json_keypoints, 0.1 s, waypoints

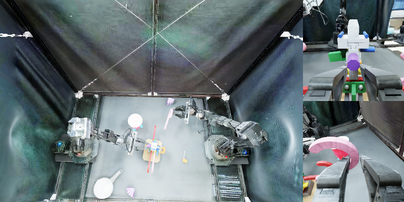R 212 -129 207, 18 97 -14, 95 -21 -23, 14. L -2 28 134, -16 -99 -2, -99 16 0, 19. Camera -219 16 1240, 44 -1 -90, 1 -100 1
{"right": {"points": [190.9, -245.9, 223.9, 196.0, -125.4, 211.1, 228.7, -132.5, 203.3]}, "left": {"points": [17.4, 146.6, 136.4, -21.0, 31.2, 134.3, 17.8, 25.0, 134.4]}}

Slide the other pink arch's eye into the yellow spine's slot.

{"right": {"points": [194.0, -241.3, 217.5, 203.2, -121.8, 206.2, 221.8, -125.5, 199.8]}, "left": {"points": [18.1, 145.9, 137.4, -15.2, 29.8, 135.0, 13.5, 25.2, 135.1]}}
